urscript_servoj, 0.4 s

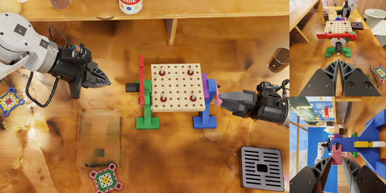R joints -8 -27 -52 -79 133 27 74, 372 -183 126, 26 97 2, -1 2 -100, 25. L joints -12 -32 29 -91 -57 6 -56, 424 130 158, -2 -69 -72, -100 1 1, 6. Camera 94 39 784, 42 -1 -91, -4 -100 0
servoj([-0.1357, -0.4788, -0.9107, -1.3853, 2.3295, 0.4758, 1.2832]) # right
rq_move(184) # right
servoj([-0.2009, -0.5551, 0.5043, -1.5820, -0.9918, 0.1081, -0.9795]) # left
rq_move(237) # left

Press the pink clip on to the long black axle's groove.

servoj([-0.1440, -0.4932, -0.8961, -1.3631, 2.3353, 0.4877, 1.2860]) # right
rq_move(255) # right
rq_move(240) # left
